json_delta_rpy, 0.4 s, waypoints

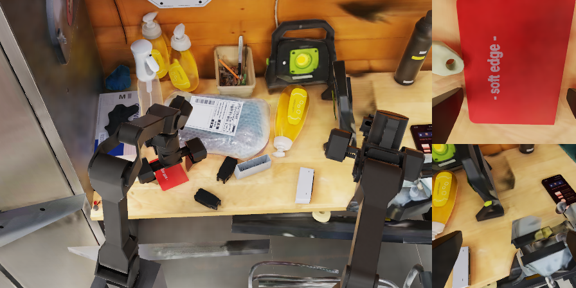R 357 -240 270, 74 -3 -67, -4 -100 0, 86. L 305 217 13, -2 -1 -100, 69 -72 -1, 86. Camera -312 -100 1175, 53 17 -83, 29 -96 0

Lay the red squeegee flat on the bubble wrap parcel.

{"left": {"position": {"x": -1.3, "y": 0.5, "z": -1.0}, "rotation": {"roll": -0.1, "pitch": 0.3, "yaw": -0.1}, "grip": 0.90}}
